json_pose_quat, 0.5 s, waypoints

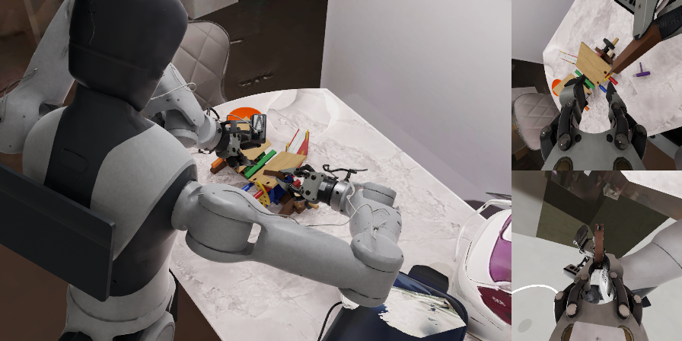R 350 -182 257, -2 100 -8, -81 -6 -59, 14. L 376 -86 259, 58 -41 -70, -80 -45 -40, 34. Camera -613 -669 1398, 60 35 -72, 50 -87 0
{"right": {"position": [0.350, -0.182, 0.257], "rotation": [0.600, -0.659, 0.329, 0.312], "gripper": 0.014}, "left": {"position": [0.376, -0.086, 0.259], "rotation": [0.006, 0.758, -0.526, 0.385], "gripper": 0.034}}

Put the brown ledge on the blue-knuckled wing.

{"right": {"position": [0.364, -0.182, 0.264], "rotation": [0.603, -0.647, 0.340, 0.318], "gripper": 0.000}, "left": {"position": [0.365, -0.104, 0.266], "rotation": [-0.007, 0.651, -0.646, 0.397]}}
